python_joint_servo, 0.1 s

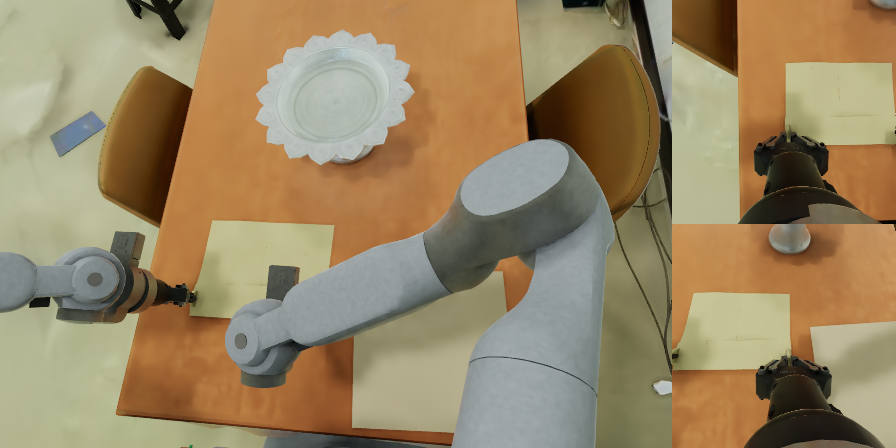R joints 10 78 -91 113 144 26 72, 309 14 20, 30 -1 -95, -4 -100 0, 9. L joints -42 -33 129 -119 -137 9 -37, 319 284 21, 14 0 -99, -2 -100 0, 9. Camera 159 -186 849, 36 20 -91, 8 -98 -18
right.servo_j([0.170, 1.369, -1.591, 1.969, 2.510, 0.449, 1.249])
right.gripper.move(0.009)
left.servo_j([-0.728, -0.572, 2.246, -2.082, -2.390, 0.161, -0.642])
left.gripper.move(0.009)

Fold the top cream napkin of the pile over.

right.servo_j([0.196, 1.366, -1.566, 1.988, 2.532, 0.441, 1.271])
right.gripper.move(0.000)
left.servo_j([-0.777, -0.560, 2.248, -2.105, -2.411, 0.188, -0.666])
left.gripper.move(0.000)
